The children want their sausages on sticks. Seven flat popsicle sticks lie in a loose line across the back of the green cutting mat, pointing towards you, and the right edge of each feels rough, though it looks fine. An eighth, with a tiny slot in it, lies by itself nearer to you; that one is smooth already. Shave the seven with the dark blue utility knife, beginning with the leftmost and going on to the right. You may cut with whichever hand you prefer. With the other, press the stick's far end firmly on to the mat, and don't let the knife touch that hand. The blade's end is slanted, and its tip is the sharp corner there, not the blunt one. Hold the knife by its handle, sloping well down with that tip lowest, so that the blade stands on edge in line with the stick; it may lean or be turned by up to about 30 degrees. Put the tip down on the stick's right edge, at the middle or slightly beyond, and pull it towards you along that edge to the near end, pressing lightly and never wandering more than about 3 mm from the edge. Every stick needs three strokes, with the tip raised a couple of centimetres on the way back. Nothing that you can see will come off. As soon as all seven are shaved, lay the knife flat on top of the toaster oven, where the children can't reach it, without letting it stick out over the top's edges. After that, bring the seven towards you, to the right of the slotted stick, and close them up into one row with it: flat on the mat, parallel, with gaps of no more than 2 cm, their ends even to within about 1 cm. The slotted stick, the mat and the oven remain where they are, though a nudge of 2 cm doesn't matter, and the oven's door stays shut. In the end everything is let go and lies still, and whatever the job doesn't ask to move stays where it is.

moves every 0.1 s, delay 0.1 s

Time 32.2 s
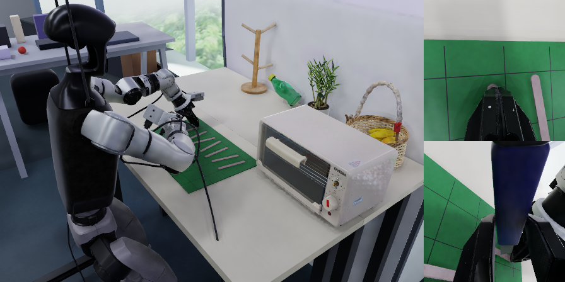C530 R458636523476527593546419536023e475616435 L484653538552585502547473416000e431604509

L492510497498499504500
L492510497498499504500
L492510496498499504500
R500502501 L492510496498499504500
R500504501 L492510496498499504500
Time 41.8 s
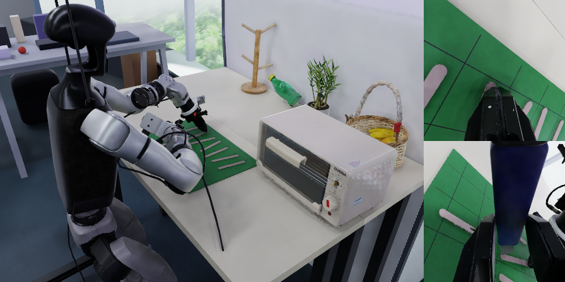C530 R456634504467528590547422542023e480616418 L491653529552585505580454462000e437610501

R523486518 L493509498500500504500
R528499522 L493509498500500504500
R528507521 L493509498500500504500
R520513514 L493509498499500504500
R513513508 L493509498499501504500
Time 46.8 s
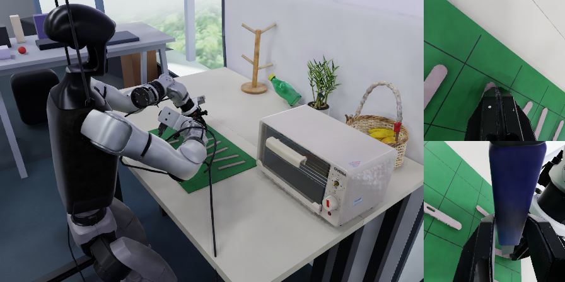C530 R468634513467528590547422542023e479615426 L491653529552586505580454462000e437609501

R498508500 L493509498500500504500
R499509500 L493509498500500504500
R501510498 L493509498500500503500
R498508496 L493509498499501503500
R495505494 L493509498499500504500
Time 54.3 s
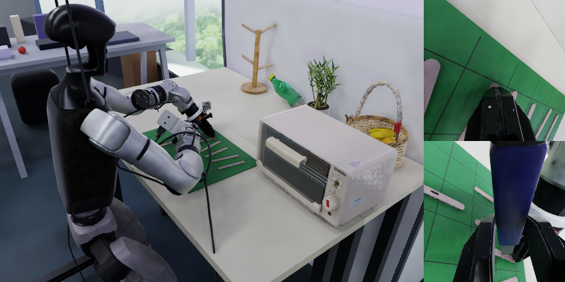C530 R472635507482528594555423533023e479618418 L498653519561579491573440466000e438610500

R498506497 L493510498499500504500
R494505496 L492510498500500504500
R488504494 L493510498500500504500
R483504492 L493510498500500504500
R480504489 L493511498499500505500
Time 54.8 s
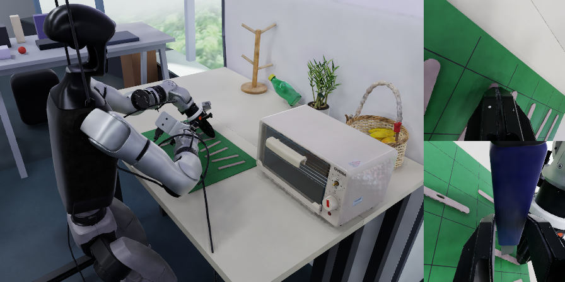C530 R469636506482526595556424532023e478619417 L498653519561579491573440466000e438610500

R478504488 L493510498499500504500
R477504488 L492511498499501505500
R477504488 L493510498500501504500
R482499491 L492511498500501505500
R486495495 L493510498500500504500
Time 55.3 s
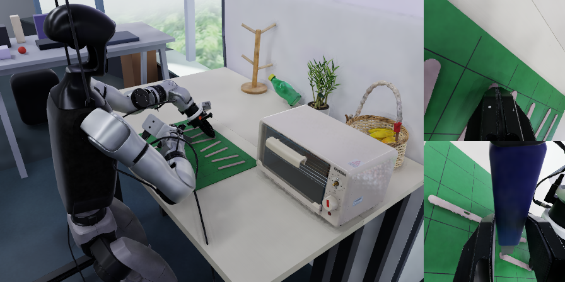C530 R460636502482527595556424532023e476621414 L498653519561579490573440467000e438610500

R495487499 L493510498500500504500
R502483501 L493510498500500504500
R516483506 L493510498500500504500
R528488510 L493510498500500504500
R533500512 L493510498500500504500
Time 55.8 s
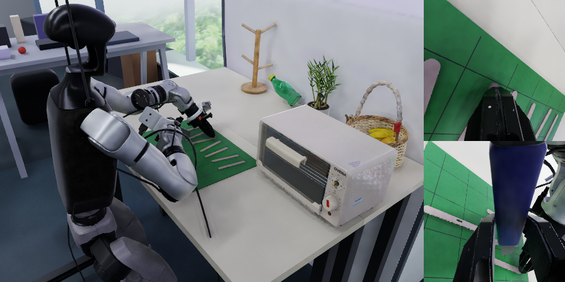C530 R461630503482527595554423533023e477620415 L498653519561579491573440466000e438610500

R534509512 L493510498499500504500
R524515508 L493510498499500504500
R513515504 L492511498499500505500
R506512501 L493510498499500504500
R503511500 L493510498499500504500
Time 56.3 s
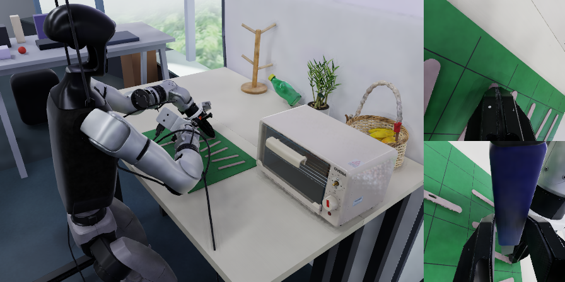C530 R471633507482528594555423533023e479618417 L498653519561579491573440467000e438610500

R501511499 L493510498500500504500
R500510498 L493510498500500504500
R497507496 L493510499500500504500
R494505496 L493510498499500505500
R488504493 L492511498499500505500
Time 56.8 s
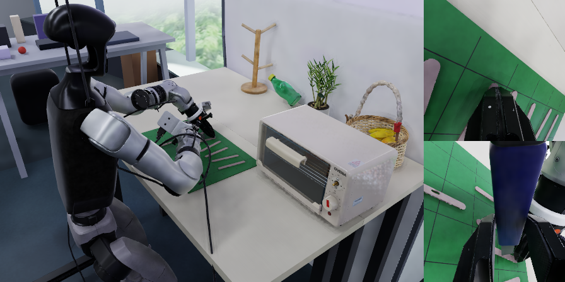C530 R471636507482527595556424532023e478619417 L498653519561579491573440466000e438610500

R484504492 L492511498499501505500
R479504489 L493510498500501504500
R477504488 L493510498500501504500
R477504487e489511489 L493510498501500504500
R477504488e489511490 L493510498500500504500
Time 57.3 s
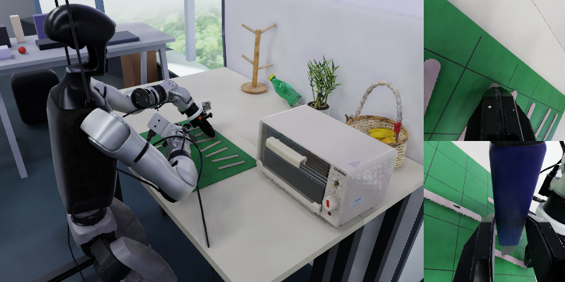C530 R464636503482526595556424532023e477621415 L498653519561579490573440467000e438609500

R483499492 L493510498500500504500
R486495496 L492510498499500504500
R494488499 L493510498500500504500
R501482501 L493510498500500504500
R515483506 L493510498500500504500
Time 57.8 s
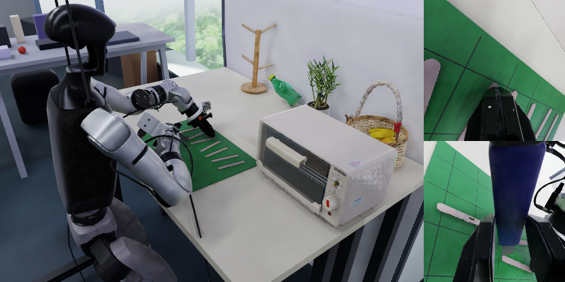C530 R458633501482528594555424533023e475623413 L498653519561579491573440466000e438610500

R523488509 L493510498499500504500
R522496508 L493510498499500504500
R520502506 L493510498499500505500
R516506505 L493510498499500504500
R515507505 L492511498499500504500
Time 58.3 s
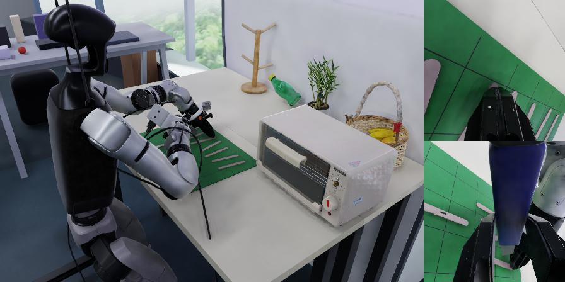C530 R466629505482528594555423533023e478620416 L498653519561579491573440466000e438610500

R513506504 L493510498500500504500
R509504503 L493510498500500504500
R506503502 L493510498500500504500
R505504501 L493510498499500504500
R504505502 L493510498499500504500
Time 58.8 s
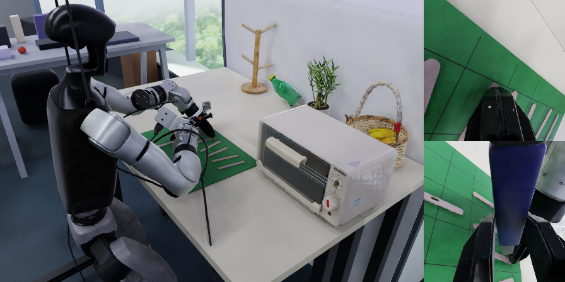C530 R470632506482528594555423534023e478619417 L498653519561579491573440466000e438610500

R504506502 L493511498499500504500
R503506501 L493510498499500504500
R502505500 L493510498499501504500
R500502500 L492510498499501505500
L492511498500501505500
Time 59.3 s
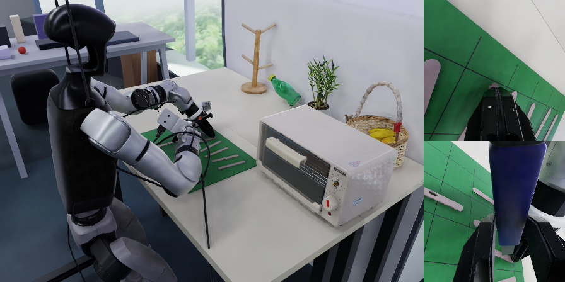C530 R472634507482528594555424533023e478619417 L498653519561579490573440467000e438610500

L493510498501500505500
L493510498501500504500
L493510498500500504500
L493510498499500504500
L493510498499500504500
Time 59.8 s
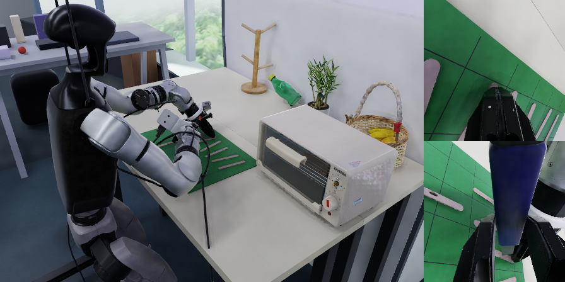C530 R472634507482528594555424533023e478619418 L498653519560579491573440466000e438610500

L493510498499500504500
L493510498500500504500
L493510498499500504500
L493510498500500504500
L492511497499501504500
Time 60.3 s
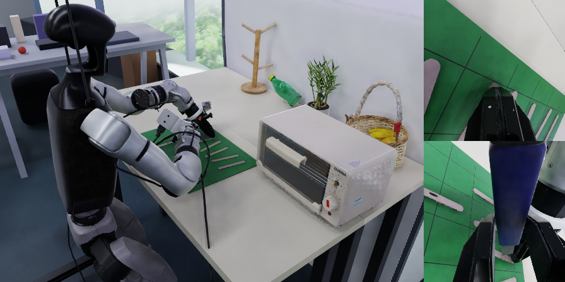C530 R472634507482528594555424533023e478619418 L498653519560579491573440466000e438610500

L493510498500500504500
L493510498499500504500
L493510499500500504500
L493510498499500504500
R501504500 L493510498499500504500
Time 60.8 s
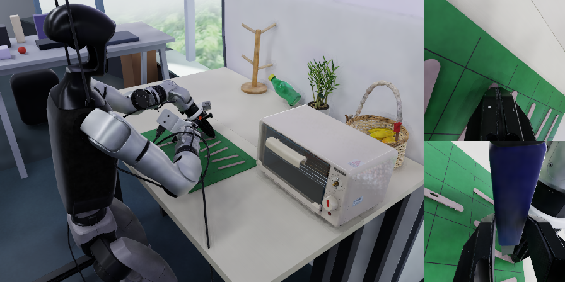C530 R471634507482528594556424533023e478620418 L498653519561579491573440466000e438610500

R502507501 L492511498499501505500
R502508500 L493510498499500504500
R502508498 L493510498500500505500
R498505497 L493510499501500504500
R494504496 L493510498500501504500
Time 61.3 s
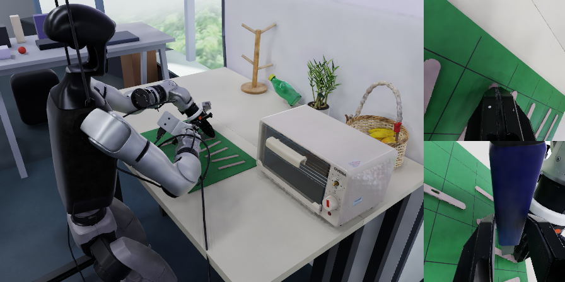C530 R472636507482527595556423532023e477620417 L498653519560579490573440467000e438610500

R488504494 L493510498500500504500
R484504492 L492511497500501504500
R480504490 L493510498500500504500
R477504488 L493510498499500505500
R477503488 L493510498499500505500
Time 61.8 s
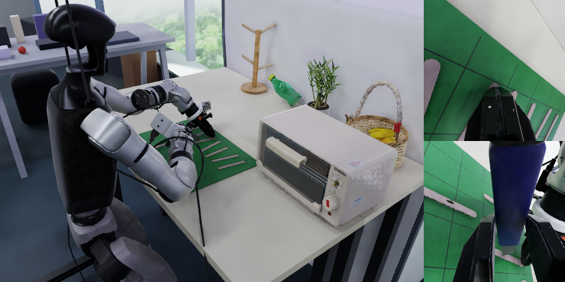C530 R466636504483526595556423531023e476622415 L498653519561579491573440466000e438610500

R478503488 L493510498499500505500
R482499492 L493510498500500504500
R486495496 L493511498500500504500
R495488500 L497504500500500501500
R501482502 L501497500500500499500
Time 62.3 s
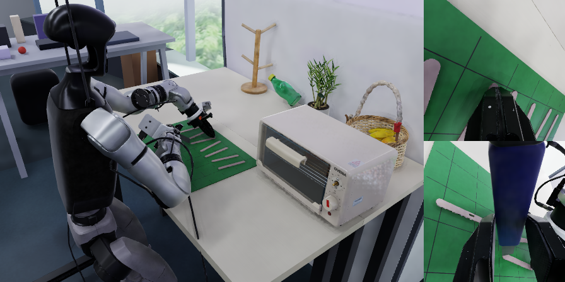C530 R459635501483528595556424533023e474624412 L498653519560579491573440467000e438609500

R509482499500498501490 L505490501
R515486494499497503490 L509483504
R521493488498495504490 L509482499500498499500
R525495487499495503490 L508484496500496499500
R517496491500496503490 L507486495500496497500
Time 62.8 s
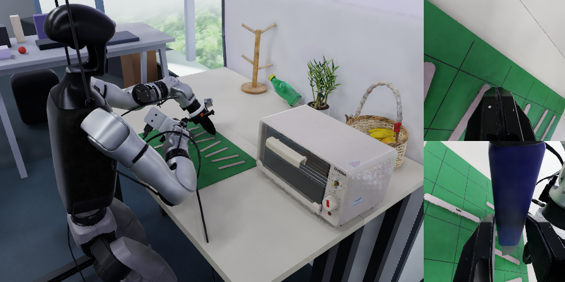C530 R463630500480528594555424535023e477621411 L499650520558581492575443466000e439607501

R515496493500496503490 L506489496500497497500
R515497493499496503490 L506492495500497497500
R517498492499497502490 L506494493500497497500
R514498493 L506494494500497497500
R510498496 L505494498500498497500
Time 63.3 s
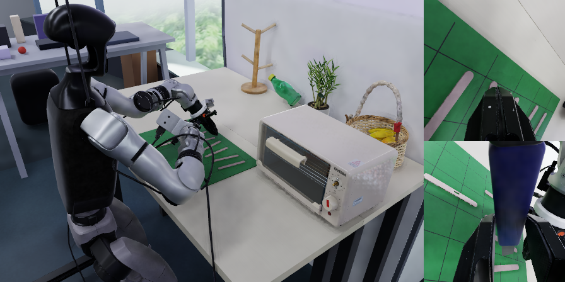C530 R471630495474529592555426539023e479617407 L501649515558581494576443469000e441611495

R508498497500498502490 L505496499500498497500
R509498497 L505499497
R510498496500498502490 L505500496500498498500
R511499495499498502490 L505499496500498498500
R510499495 L505500496501497498500
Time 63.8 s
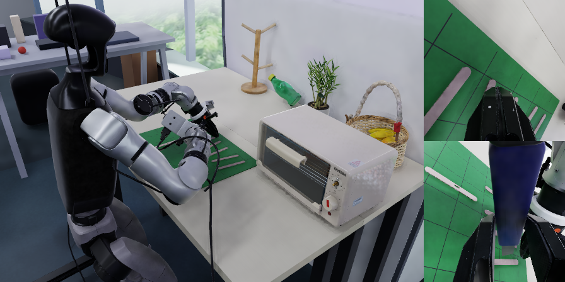C530 R474630494470529591555428541023e480616407 L501650514559581495577442471000e441612492

R508498497 L504498498
R505497499 L504497500
R504497500 L503495502
R503497500 L503496500
R503497500 L503496500
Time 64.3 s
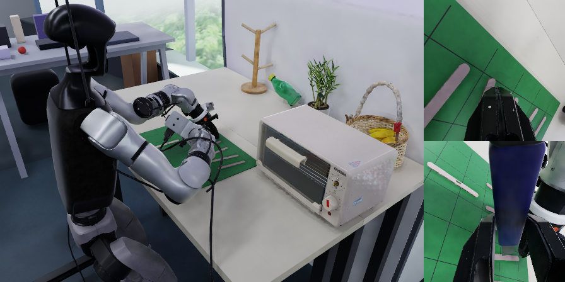C530 R475630493469530590555428542023e480616407 L502651513559581497577442473000e442613490

R503497500 L503496500
R502498500 L503496500
L503497500
L502497500
L502498500
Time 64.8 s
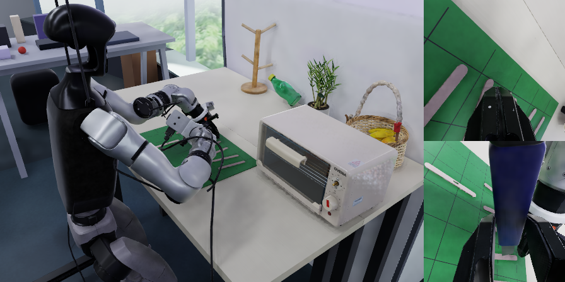C530 R476629493469529591556429542023e480615407 L502650513560580497577442473000e442613490

hold
hold
hold
hold
L500503501
L500507501
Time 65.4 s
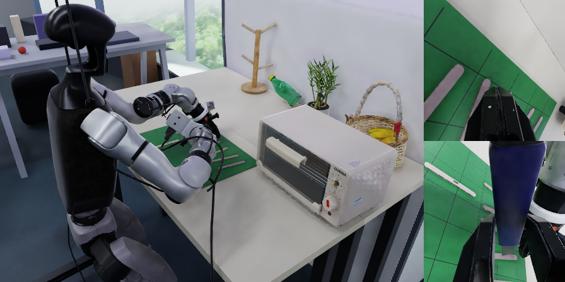C530 R476629493469529591556429542023e481615407 L503650513560580497576441473000e442613490

R504501503 L499509501
R508501507500499500490 L497510501
R510504510 L497509501
R509506509 L496509501
R505506505 L496507501
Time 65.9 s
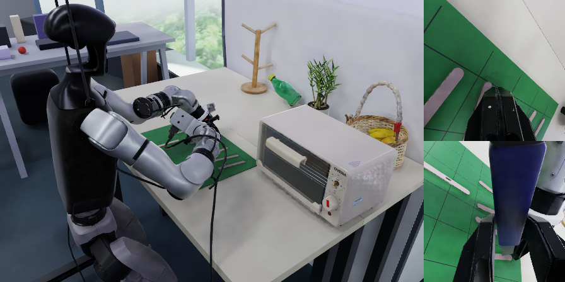C530 R478629495469529591555428542023e481615409 L503651513561579496575440473000e441613491

R503508503 L495507501500500503500
R501509502 L496507500
R501510503 L495509499499500503500
R501507502 L496507499
R500504502 L494509499499500504500
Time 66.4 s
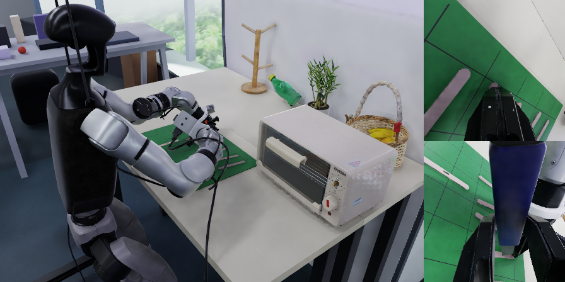C530 R481632497469529590556429542023e481616412 L503653513561579496576441473000e441614491

R499502501 L492512498500500505500
R498502501 L492512498500500505500
R498502501 L492511499500500504500
R499502501 L492511498499500504500
L492511498499500504500
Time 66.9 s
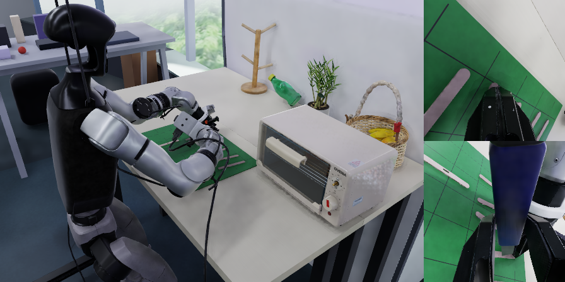C530 R481633497469529590556429542023e481616413 L503653513561579496576441473000e441614491

L492511498499500504500
L492511498499500504500
L493511498499500504500
L493510499499500504500
L493510499499500504500
L493510499500500504500
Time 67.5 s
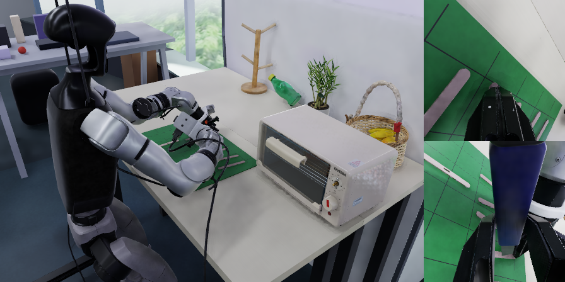C530 R481633497469529590556429543023e481616413 L503653513561579496575440473000e441614491

L493510499500500504500
L493510499500500504500
L493510499500500505500
L493510499500500505500
L493511498499500504500
L493510498499500504500
L493510499500500504500
R500503500 L493510498499500504500
R501505500 L493510499499500504500
R501507499 L493510498499500504500
R501508498 L493510499500500504500
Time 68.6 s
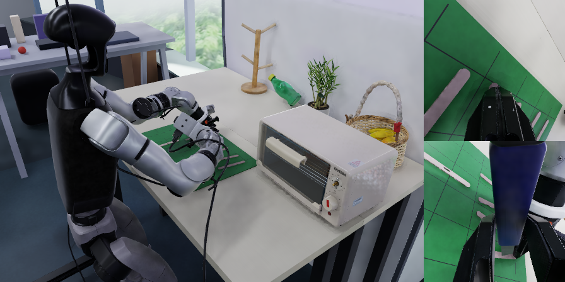C530 R481634497468529590555428543023e481616413 L503653513561579496576440473000e441614491

R498506496 L493510499500500504500
R495505494 L493510499500500504500
R490504490 L493510499499500504500
R488504487 L493510499499500504500
R484504483 L493511498500500504500
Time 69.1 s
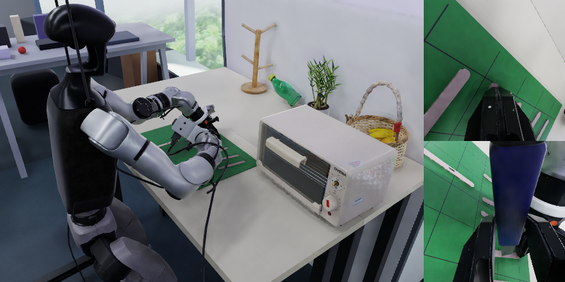C530 R479635495469528591555428542023e480617411 L503653513561579496575440473000e441614491

R482504482 L493510499500500504500
R482504481 L493510499500500504500
R482503482 L493510498500500505500
R484499487 L493510499500500505500
R488494492 L493510498499500505500
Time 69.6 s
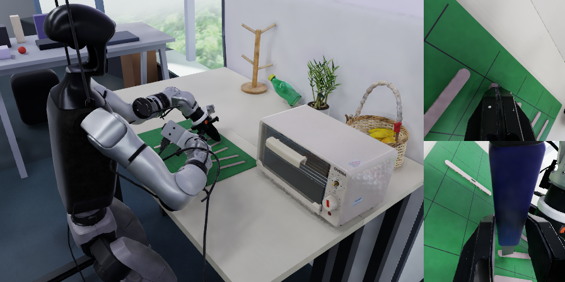C530 R472635488469528591555428542023e478617403 L503653513561579496575440473000e441614491

R495487498 L493510498499500504500
R501481502 L493510499500500504500
R512483511 L493510499500500504500
R522487518 L493510499499500504500
R527501521 L493510498499500504500
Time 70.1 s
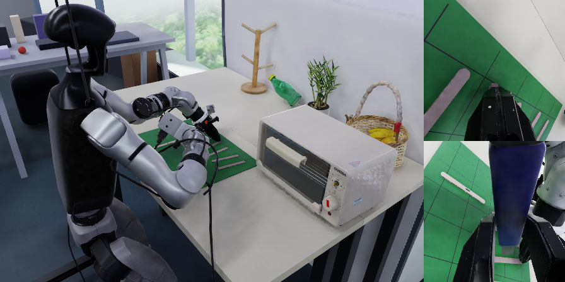C530 R471629489468529590554427542023e479615402 L503653513561579496576441473000e441614491

R527511520 L493511498499500504500
R519517513 L493510499500500504500
R512519506 L493510498500500504500
R506517500 L493510498500500504500
R503512500 L493510499499500504500
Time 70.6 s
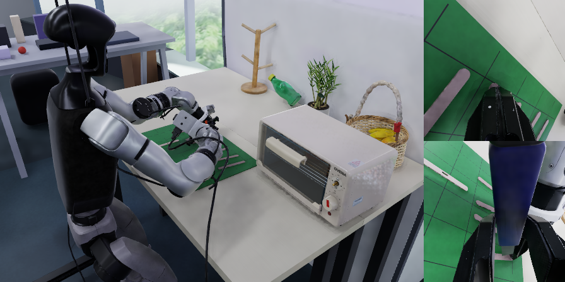C530 R480632497468529590556429542023e481616412 L503653513561579496576440473000e441614491

R501509499 L493510499499500504500
R501509498 L493510498499500504500
R498506496 L493510499500500504500
R495505494 L493510499500500504500
R490504490 L493510499500500504500
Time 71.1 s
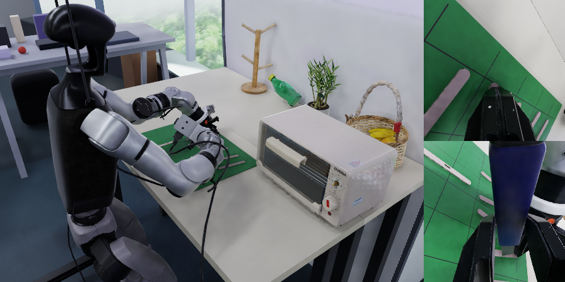C530 R481635497469529591555428542023e480616413 L503653513561579496575440473000e441614491

R487504487 L493510499500500504500
R484504483 L493510499500500504500
R482504482 L493510498499500505500
R480503482 L493510499499500505500
R481503483 L493510498499500504500
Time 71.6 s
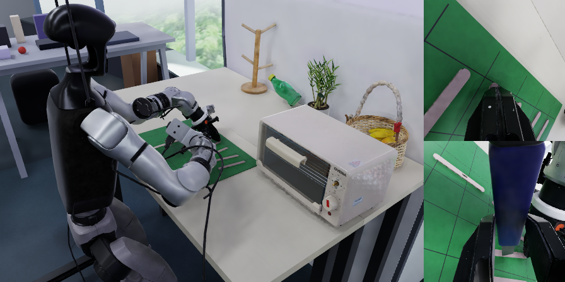C530 R475635491469528591555428541023e479617406 L503653513561579496576440473000e441614491

R485499487 L493510498500500504500
R488495491e494503490 L493510499500500504500
R495487498e498501496 L493510499499500504500
R502480503 L493510498499500504500
R512483511 L493510499500500504500
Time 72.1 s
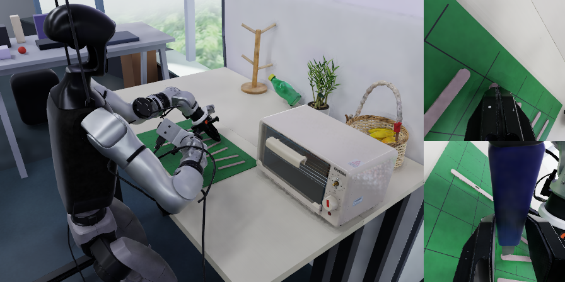C530 R470632488469529590555428542023e477618401 L503653513561579496576440473000e441614491

R518488515 L493510499500500504500
R518495514 L493510499500500504500
R516503510 L493510499500500504500
R513506509 L493510499500500504500
R512508508 L493510498499500504500
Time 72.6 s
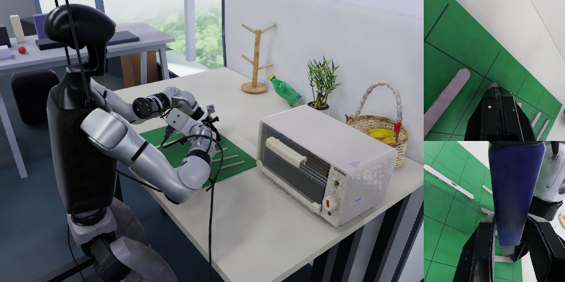C530 R476628493469529590554428542023e480616407 L503653513561579496576440473000e441614491

R510508506 L493510498500500504500
R507507504 L493510499500500504500
R505505503 L493510499500500504500
R503506502 L493511499499500504500
R502508501 L493510499499500504500
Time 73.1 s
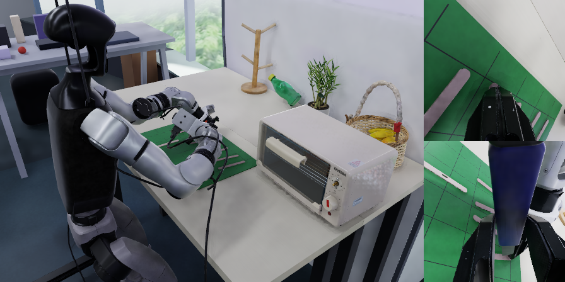C530 R480630496469529591556428542023e480616412 L503653513561579496575440473000e441614491

R502509501 L493510498499500505500
R502508501 L493510498500500505500
R501504501 L493510498500500504500
R501502500 L493510499500500504500
L493510499499500504500
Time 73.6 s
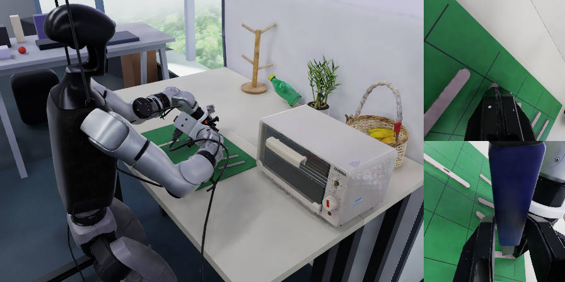C530 R481633497469529590556429543023e480617413 L503653513561579496576440473000e441614491

L493510499499500504500
L493510499499500504500
L493510499500500504500
L493510498500500504500
L493510499500500504500
